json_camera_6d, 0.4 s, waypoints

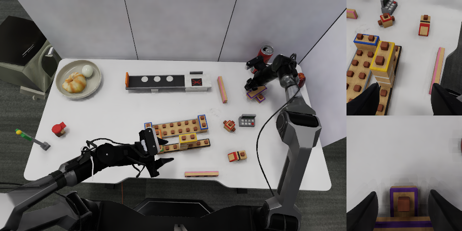R 353 -140 964, -16 18 97, 83 -51 23, 49. L -22 115 694, 74 5 67, 31 86 -40, 51. Camera 859, -1 -42 -91
{"right": {"position": [0.353, -0.140, 0.964], "rotation": [-0.531, -0.845, 0.066, 0.832, -0.505, 0.230], "gripper": 0.049}, "left": {"position": [-0.022, 0.115, 0.694], "rotation": [0.600, -0.502, -0.622, 0.309, 0.864, -0.398], "gripper": 0.051}}

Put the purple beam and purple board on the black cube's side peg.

{"right": {"position": [0.352, -0.138, 0.983], "rotation": [-0.531, -0.845, 0.060, 0.832, -0.506, 0.227], "gripper": 0.049}, "left": {"position": [-0.022, 0.115, 0.693], "rotation": [0.600, -0.502, -0.623, 0.309, 0.864, -0.398], "gripper": 0.052}}
